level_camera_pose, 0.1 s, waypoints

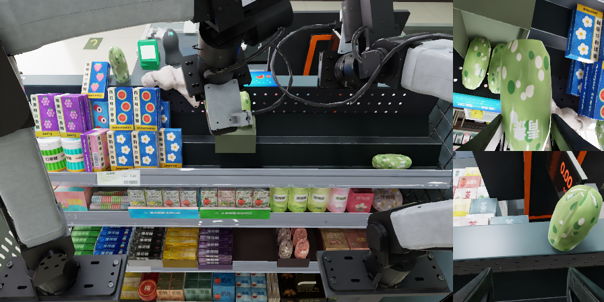R 229 361 572, 6 59 81, 100 -1 -7, 54. L -23 345 480, -10 86 50, -96 6 -28, 34. Camera 566, 0 72 69, 100 -1 0
R557590393506559581600499493054 L494586370490586550404506472034

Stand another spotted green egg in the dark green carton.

R564583395501557582600499500055 L500587369483578560402494479028
